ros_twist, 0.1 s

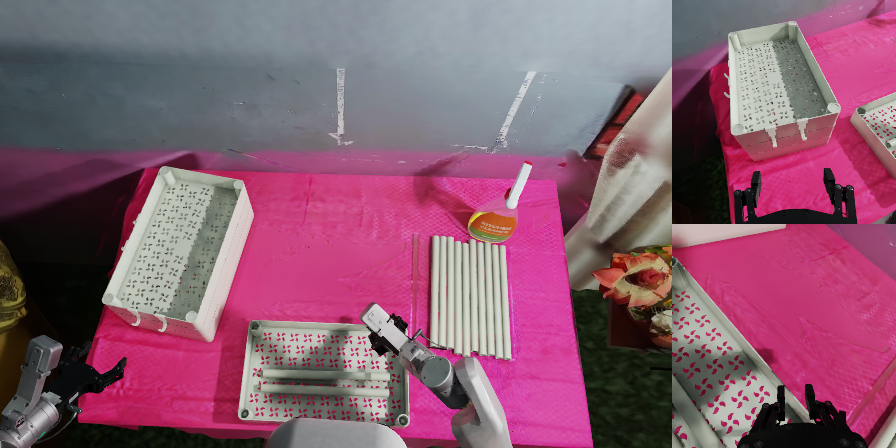R 380 -68 85, 58 45 -68, 74 -64 21, 23. L 251 449 226, 76 -25 -59, -33 -94 -3, 70. Camera 62 1 1177, 46 3 -89, 5 -100 0

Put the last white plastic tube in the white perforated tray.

right_twist: {linear: {x: 0.093, y: -0.089, z: 0.005}, angular: {x: -0.17, y: -0.23, z: -0.67}}
right_gripper: {position: 0.023}
left_twist: {linear: {x: 0.000, y: 0.000, z: 0.000}, angular: {x: 0.00, y: 0.00, z: 0.00}}
left_gripper: {position: 0.070}
